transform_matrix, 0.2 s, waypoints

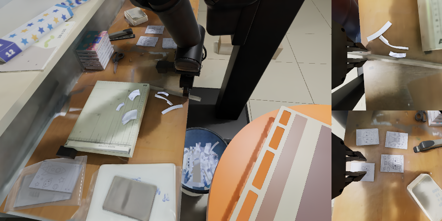R 243 -236 97, 10 11 -99, 1 -99 -11, 34. L 97 350 23, 1 1 -100, -8 -100 -1, 20. Camera 76 841 620, 14 -54 -83, -99 -15 -7
right matrix: 0.995 0.015 0.103 0.243 0.003 -0.994 0.109 -0.236 0.104 -0.108 -0.989 0.097; gripper: 0.034
left matrix: 0.997 -0.081 0.006 0.097 -0.081 -0.997 0.008 0.350 0.006 -0.009 -1.000 0.023; gripper: 0.020

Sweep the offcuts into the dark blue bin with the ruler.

right matrix: 0.995 0.016 0.103 0.243 0.004 -0.994 0.109 -0.236 0.104 -0.108 -0.989 0.097
left matrix: 0.993 -0.116 0.011 0.085 -0.116 -0.992 0.051 0.353 0.005 -0.052 -0.999 0.034; gripper: 0.035
